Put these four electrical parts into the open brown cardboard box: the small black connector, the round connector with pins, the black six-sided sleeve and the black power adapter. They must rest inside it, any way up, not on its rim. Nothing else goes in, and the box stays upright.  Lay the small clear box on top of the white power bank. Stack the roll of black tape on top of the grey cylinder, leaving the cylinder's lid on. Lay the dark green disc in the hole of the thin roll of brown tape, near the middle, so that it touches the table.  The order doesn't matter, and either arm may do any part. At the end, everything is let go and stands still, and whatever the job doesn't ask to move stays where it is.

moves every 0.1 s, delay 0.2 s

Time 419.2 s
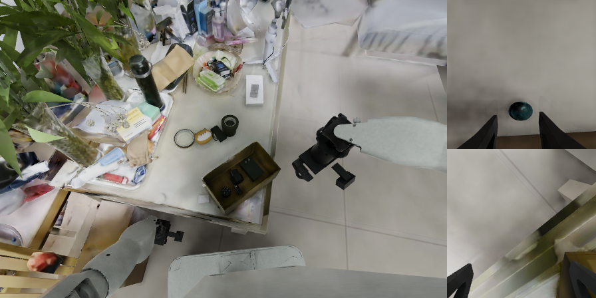C564 R566664313500600500418501442089e658574267 L430784276500600500480500402039e417640215 E494563

L499502500
L498502499
L500502500
L494504499500501501500
L489507499
L492510499
L495511497
L502511497
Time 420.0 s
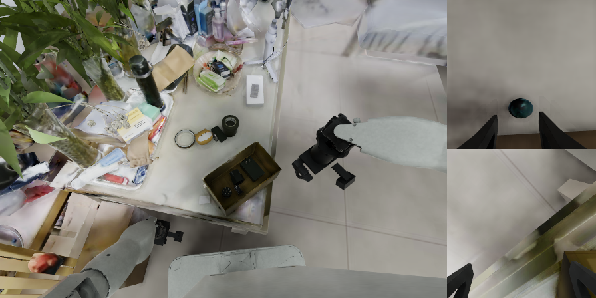C564 R566664313500600500419501442089e658574267 L427785275498600500481500402039e418640215 E494563

L504510498
L504508498
L504506500
L501504500
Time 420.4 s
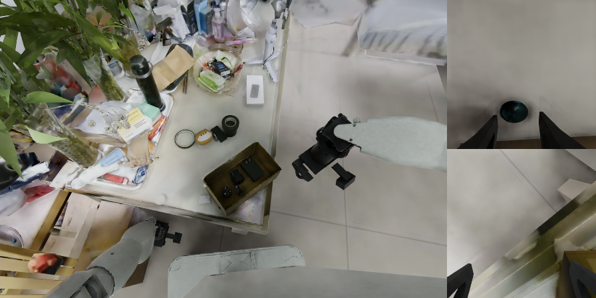C564 R566664313500600500419501442089e658574267 L428789274499600499481499402039e421642217 E494563

L501503501
L502502501
L502502501
L502502500
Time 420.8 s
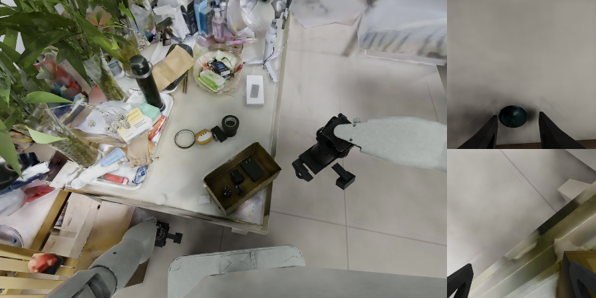C564 R566664313500600500419501442089e658574267 L427789274498600499481499402039e422642217 E494563

L502502500
L501502501
L501502501
hold
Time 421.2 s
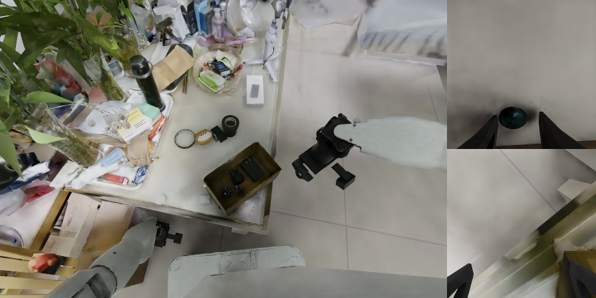C564 R566664313500600500419501442089e658574267 L428789273499600499480499402039e422642217 E494563

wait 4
L500502502
L500502504
L499502504
L500502505
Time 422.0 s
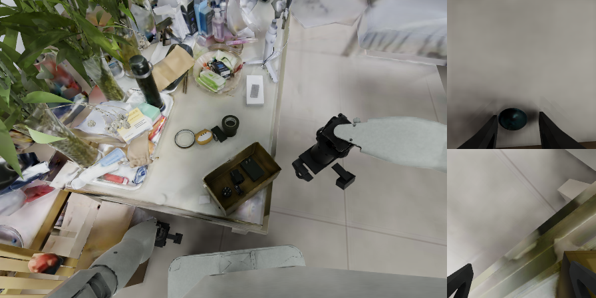C564 R566664313500600500419501442089e658574267 L428790274499600499480499402039e422642218 E494563

L500502503
L501502503
L501502501
L501502501
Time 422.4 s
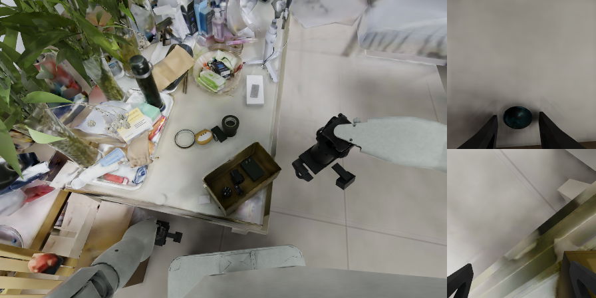C564 R566664313500600500419501442089e658574267 L427790275499600499480499402039e423642219 E494563

hold
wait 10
L500502499501500500500
L500502499502500499500
L499503497
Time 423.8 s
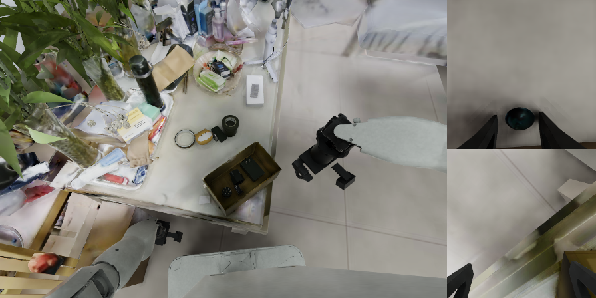C564 R566664313500600500419501442089e658574267 L428790276500600500480500402039e423642219 E494563

L497503496
L497502498
L498503498
L498503498
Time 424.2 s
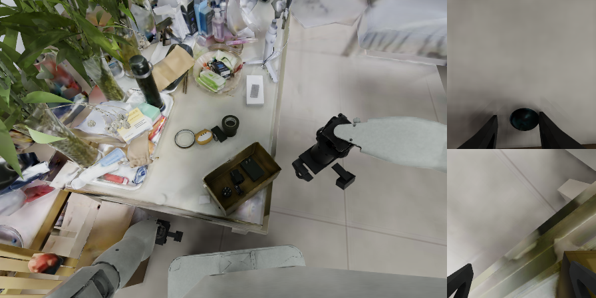C564 R566664313500600500419501442089e658574267 L428790276500600501479501402039e423642219 E494563

L498503498
L498503498
L498503499
L499503499
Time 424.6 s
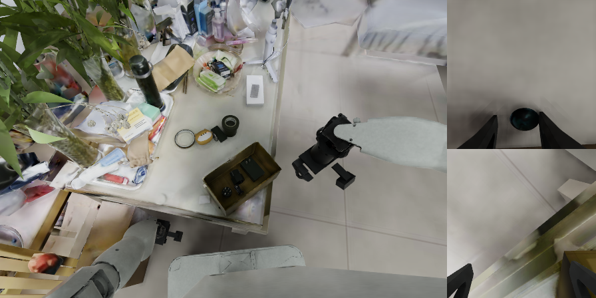C564 R566664313500600500419501442089e658574267 L428790277500600502479502402039e423642219 E494563

L500502499
hold
hold
hold
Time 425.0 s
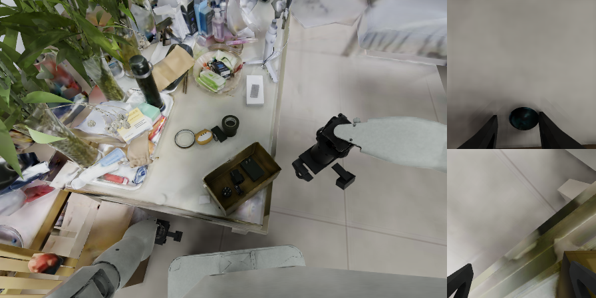C564 R566664313500600500419501442089e658574267 L428790276500600502479502402039e424642219 E494563

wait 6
L500502499499500500500
L500502499498500501500
hold
L500502500
L500503500
L500503500
L500503500
L500502500
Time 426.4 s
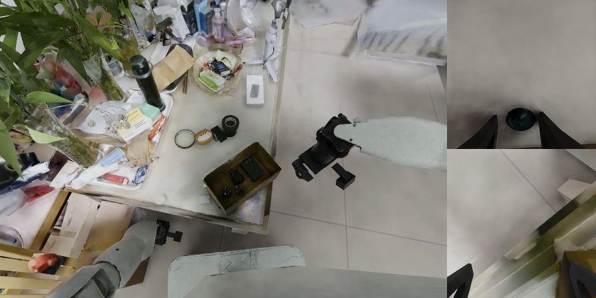C564 R566664313500600500419501442089e658574267 L428790276500600500480500402039e424642220 E494563

L500503499
L500503500
L500502501
L499502500
L500503499
L500503500
L500502500
L499502500
L500503500
L500502501
L500502500
L500503500500500500495
L500502500500500500495
L500502499500500500495
L500502500500500500495
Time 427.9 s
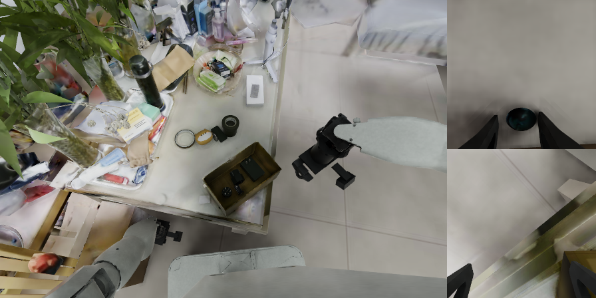C564 R566664313500600500419501442089e658574267 L428790276500600500480500402034e424642220 E494563

L500502501500500500495
L500502501500500500495
L500502500
L500502499
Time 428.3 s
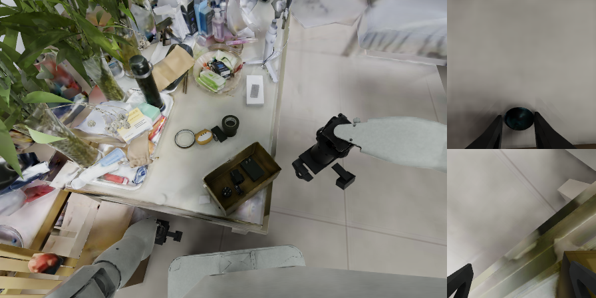C564 R566664313500600500419501442089e658574267 L427790276500600500480500402028e424642220 E494563

L501502500
hold
hold
L500502500
L500502499
L500502499
L500502500
hold
hold
L501502499
L500502499
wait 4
L500501501
hold
L500500500
L500499501
L500498500
L498498500
L497497500
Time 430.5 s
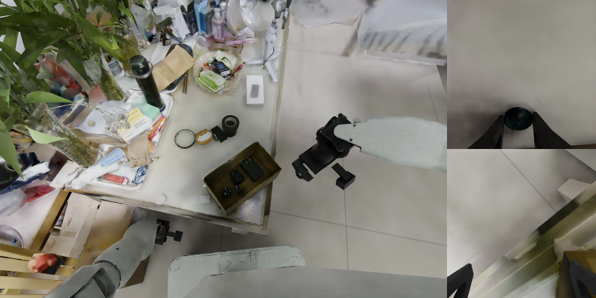C564 R566664313500600500419501442089e658574267 L428790276501600500479500402027e423642220 E494563

L498497501
L496498500
L497499501
L497500501
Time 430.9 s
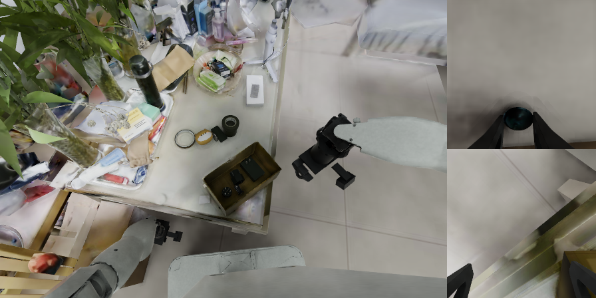C564 R566664313500600500419501442089e658574267 L428789276501600500479500402027e422642219 E494563

L498500501
L498500501
L497500501
L497501501
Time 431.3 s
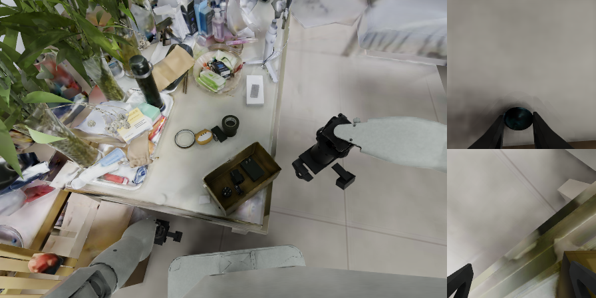C564 R566664313500600500419501442089e658574267 L428789276501600500479500402027e422642219 E494563

hold
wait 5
L504488492500497500500
L507475484500494500500
L505464476500492500500
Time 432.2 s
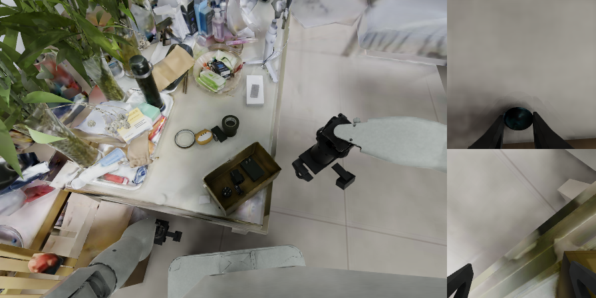C564 R566664313500600500419501442089e658574267 L428787276500600500482500402027e418640215 E494563

L498472475499493501500
L500467474499491500500
L505475481500493500500
L507461484501488499500
